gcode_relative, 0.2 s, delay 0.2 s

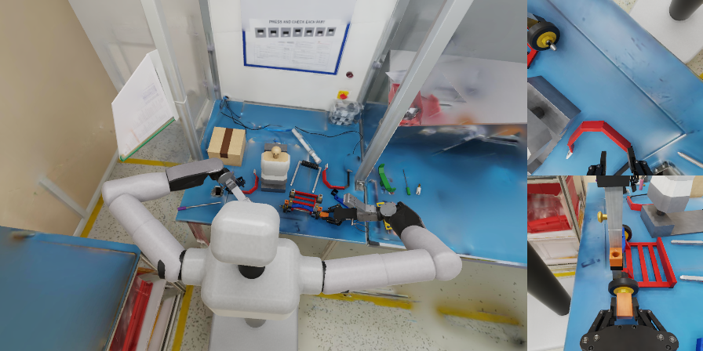R 324 -274 29, 12 85 -52, 99 -15 -2, 22. L 411 104 52, 28 -19 -94, -60 74 -32, 32. Camera -199 -34 1173, 52 3 -85, 7 -100 1

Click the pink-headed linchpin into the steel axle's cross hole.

T1 G91 G1 X0.0 Y0.0 Z0.0 A0.0 B0.0 C0.0 S0.0
T2 G91 G1 X17.0 Y34.1 Z-0.3 A9.2 B-2.8 C-3.8 S31.1
